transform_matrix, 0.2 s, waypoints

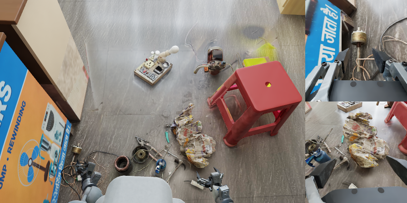R 296 -325 233, 78 24 -58, 28 -96 -1, 101. L 328 410 108, 70 47 -53, -5 -71 -70, 49. Camera 20 -23 1560, 46 1 -89, 5 -100 2
right matrix: 0.562 0.284 0.777 0.296 0.156 -0.959 0.238 -0.325 0.812 -0.013 -0.583 0.233; gripper: 0.101
left matrix: 0.709 -0.048 0.703 0.328 -0.517 -0.714 0.473 0.410 0.479 -0.699 -0.531 0.108; gripper: 0.049

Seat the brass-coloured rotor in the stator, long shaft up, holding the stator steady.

left matrix: 0.738 -0.042 0.674 0.331 -0.544 -0.627 0.557 0.443 0.399 -0.778 -0.485 0.082; gripper: 0.048
